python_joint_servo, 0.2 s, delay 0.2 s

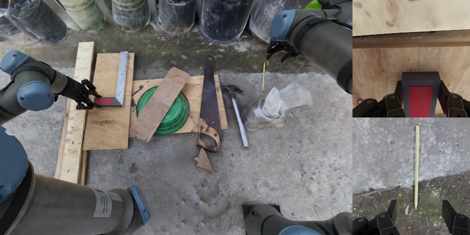R joints -90 -123 -81 -65 90 -167, 694 -427 104, 0 0 -100, 22 97 0, 60. L joints -55 -108 -114 -59 74 305, 505 403 46, 1 -34 -94, 100 2 0, 45. Camera 211 31 704, 31 1 -95, 0 -100 -1
right.servo_j([-1.565, -2.151, -1.416, -1.141, 1.569, -2.923])
right.gripper.move(0.060)
left.servo_j([-0.953, -1.893, -1.989, -1.031, 1.289, 5.324])
left.gripper.move(0.045)

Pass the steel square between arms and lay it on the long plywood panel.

right.servo_j([-1.566, -2.168, -1.416, -1.134, 1.567, -2.918])
left.servo_j([-0.952, -1.892, -1.990, -1.032, 1.290, 5.324])
left.gripper.move(0.005)
